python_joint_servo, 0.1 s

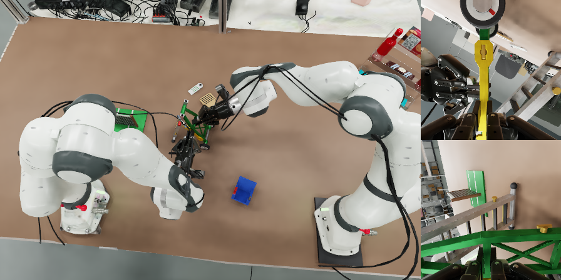R joints 26 34 28 -114 91 143 -40, 328 91 133, -27 85 -46, -7 -49 -87, 11. L joints -74 31 -16 -141 101 83 -18, 271 108 137, 99 -12 1, 11 88 -47, 11. Camera -186 -4 1162, 39 2 -92, 8 -100 1
right.servo_j([0.450, 0.588, 0.486, -1.990, 1.594, 2.489, -0.700])
right.gripper.move(0.011)
left.servo_j([-1.294, 0.535, -0.274, -2.468, 1.759, 1.443, -0.314])
left.gripper.move(0.011)

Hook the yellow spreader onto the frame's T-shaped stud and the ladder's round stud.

right.gripper.move(0.000)
left.servo_j([-1.282, 0.528, -0.276, -2.468, 1.767, 1.455, -0.308])
left.gripper.move(0.000)
